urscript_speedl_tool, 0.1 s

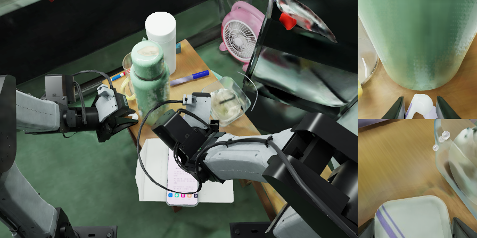R 26 696 301, 2 71 70, 100 1 -4, 64. L -135 706 325, 81 51 28, 32 0 -95, 27. Camera 718, -2 91 41, 100 2 0

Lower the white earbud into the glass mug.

speedl(in_tool([0.080, -0.021, -0.127, 0.09, -0.01, -0.10]), a=5) # right
rq_move(98) # right
speedl(in_tool([0.094, 0.016, -0.079, 0.00, 0.00, 0.00]), a=5) # left
rq_move(192) # left
